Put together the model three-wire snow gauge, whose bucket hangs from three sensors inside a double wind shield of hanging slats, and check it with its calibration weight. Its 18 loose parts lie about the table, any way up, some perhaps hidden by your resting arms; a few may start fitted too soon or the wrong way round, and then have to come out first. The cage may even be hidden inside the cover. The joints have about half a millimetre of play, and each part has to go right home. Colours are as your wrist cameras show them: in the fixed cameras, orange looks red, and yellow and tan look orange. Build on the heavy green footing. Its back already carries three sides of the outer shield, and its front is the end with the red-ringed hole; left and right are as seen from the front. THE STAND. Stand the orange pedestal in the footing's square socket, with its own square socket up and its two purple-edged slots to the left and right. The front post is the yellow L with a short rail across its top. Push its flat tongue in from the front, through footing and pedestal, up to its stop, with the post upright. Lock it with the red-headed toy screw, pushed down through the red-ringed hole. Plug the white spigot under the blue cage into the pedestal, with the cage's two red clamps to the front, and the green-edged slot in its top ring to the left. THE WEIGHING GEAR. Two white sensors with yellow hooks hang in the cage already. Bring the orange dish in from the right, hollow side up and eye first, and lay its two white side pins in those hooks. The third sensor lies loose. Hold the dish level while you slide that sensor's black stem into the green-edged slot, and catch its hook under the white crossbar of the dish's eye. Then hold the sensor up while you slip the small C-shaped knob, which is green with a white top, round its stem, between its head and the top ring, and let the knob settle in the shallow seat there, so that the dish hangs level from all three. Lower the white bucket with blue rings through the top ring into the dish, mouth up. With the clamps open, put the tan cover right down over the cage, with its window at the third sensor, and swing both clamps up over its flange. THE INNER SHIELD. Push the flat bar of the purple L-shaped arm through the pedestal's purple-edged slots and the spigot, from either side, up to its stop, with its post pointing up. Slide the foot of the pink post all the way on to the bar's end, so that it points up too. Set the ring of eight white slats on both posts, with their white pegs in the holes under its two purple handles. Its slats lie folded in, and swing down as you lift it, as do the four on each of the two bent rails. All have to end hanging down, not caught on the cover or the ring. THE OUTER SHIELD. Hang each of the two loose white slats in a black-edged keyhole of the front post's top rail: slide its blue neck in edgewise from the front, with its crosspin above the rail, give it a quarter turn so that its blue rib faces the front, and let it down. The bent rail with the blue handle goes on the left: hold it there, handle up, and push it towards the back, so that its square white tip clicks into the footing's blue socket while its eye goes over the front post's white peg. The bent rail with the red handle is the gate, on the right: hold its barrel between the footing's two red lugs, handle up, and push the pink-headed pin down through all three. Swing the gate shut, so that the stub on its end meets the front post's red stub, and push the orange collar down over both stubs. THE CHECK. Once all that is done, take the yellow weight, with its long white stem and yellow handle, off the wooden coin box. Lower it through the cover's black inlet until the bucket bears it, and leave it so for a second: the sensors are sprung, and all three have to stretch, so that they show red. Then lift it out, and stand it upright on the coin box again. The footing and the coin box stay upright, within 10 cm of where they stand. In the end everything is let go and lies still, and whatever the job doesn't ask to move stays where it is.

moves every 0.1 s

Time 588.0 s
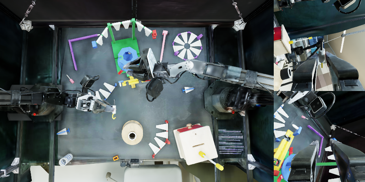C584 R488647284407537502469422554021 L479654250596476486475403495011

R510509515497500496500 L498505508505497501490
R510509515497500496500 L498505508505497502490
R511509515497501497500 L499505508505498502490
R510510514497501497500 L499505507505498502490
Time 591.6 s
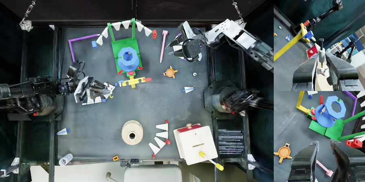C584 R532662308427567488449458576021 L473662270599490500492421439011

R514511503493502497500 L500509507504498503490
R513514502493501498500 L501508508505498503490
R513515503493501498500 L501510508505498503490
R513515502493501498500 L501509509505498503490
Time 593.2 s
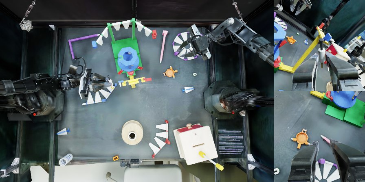C584 R548678311432569477449478583021 L473668278600497506503439421011

R508519500493501502500 L504506510505498502490
R507519499492502502500 L504507510504498502490
R507520498492502502500 L504507511504498502490
R507520498493501503500 L504506511505498502490
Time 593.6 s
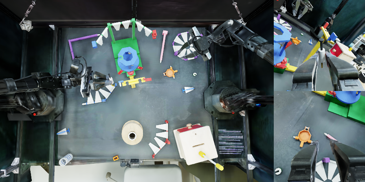C584 R550683311430567474450481585021 L474670281600499508506444418011

R508520498493501503500 L504506511505498502490
R508520498492502503500 L505507510505498502490
R508520497492502503500 L504507510505498502490
R507518497492502503500 L504506510504498502490
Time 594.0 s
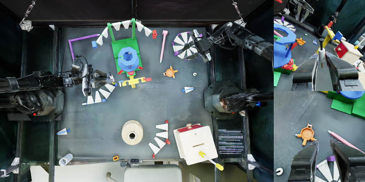C584 R553688310428564471452484586021 L474671283600501510509449414011

R507518496492502503500 L504506512504498502490
R507518495493503504500 L504507512505498502490
R507518494492503504500 L503507512506498502490
R508518494492503504500 L503507511505498502490
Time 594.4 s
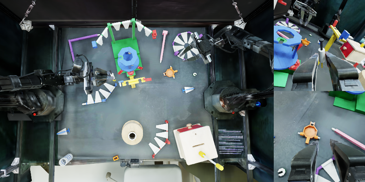C584 R556693309426560470454487588021 L474673286599502512512455411011

R508518493492503505500 L503507511505498502490
R508518493492503505500 L503507511505499503490
R508517493492503505500 L503507512505499503490
R506513495493503504500 L503506510504499502490
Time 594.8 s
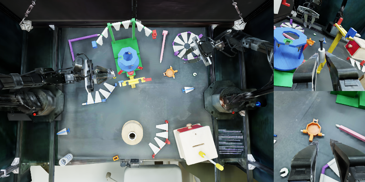C584 R558698308423555468457490590021 L474675289599504513514462409011

R506513494494504504500 L503507510504498502490
R506514491493505505500 L503507512505498502490
R508516490492506506500 L502509514506498503490
R508516490492506507500 L502509516507498503490
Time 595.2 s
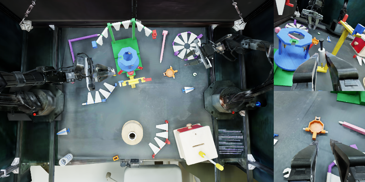C584 R560701307419551469460492592021 L474677292599506515516468407011

R508515490492506507500 L502510515507498503490
R506512491493505505500 L502508512505498503490
R505510490493505506500 L502508512505498503490
R504509489494506506500 L501509513506498503490
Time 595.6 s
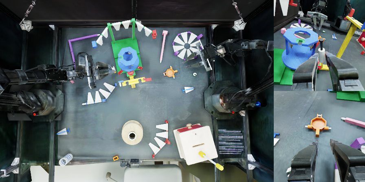C584 R563705305415544472466494594021 L474680296598509518519477404011

R505509489494507506500 L501510514506498503490
R505509489494506506500 L501509514506498503490
R504508490493506506500 L501507513505499503490
R503507490494505506500 L501507511504499503490
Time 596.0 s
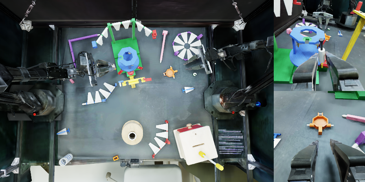C584 R565707303411538476473496596021 L474682299597511520521485403011

R502505491495504505500 L501506510503499502490
R501503492495503503500 L501506509503499501490
R500501494496502502500 L501506509503499502490
R500501494496501502500 L501505509503499501490
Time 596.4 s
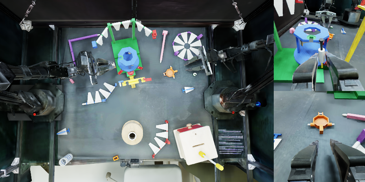C584 R565708303410537478475497597021 L474684301597512521522490403011

R500501495497501502500 L501505508503499501490
R500501495497501502500 L501504508502499501490
R500501496 L501504507502499501490
R499500497 L501504508502499501490
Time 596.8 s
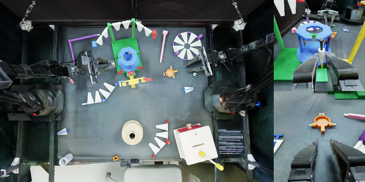C584 R565708302409535478476499597021 L473685303597513522523494403011

L501505507502499502490
L501504507
L501504507502499501490
L500504507
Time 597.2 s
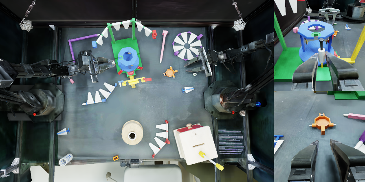C584 R565708302409535478476499597021 L473686304596514522523497403011

L500504507502499501490
L501504507
L501504507502499502490
L501505507
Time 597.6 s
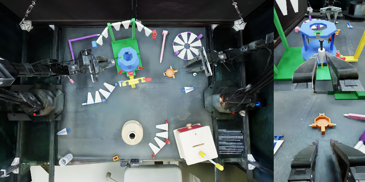C584 R565708302409534478476499597021 L473687305596515523523500403011

L500504506
L501503505
L501502504
L501501504
L501501504
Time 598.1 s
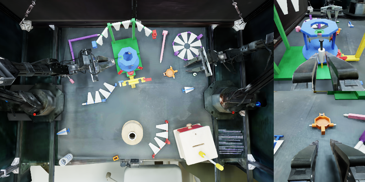C584 R565708302409534478476499597021 L473687306596515524524501403011

L502501504
L501501502
hold
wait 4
R496502499
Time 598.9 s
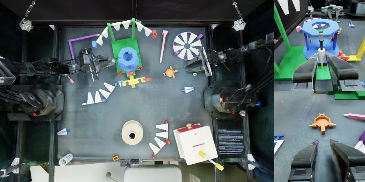C584 R565708302409534478476499597021 L473687307596515524524501403011

R492503498
R489505497
R488505496
R490504497
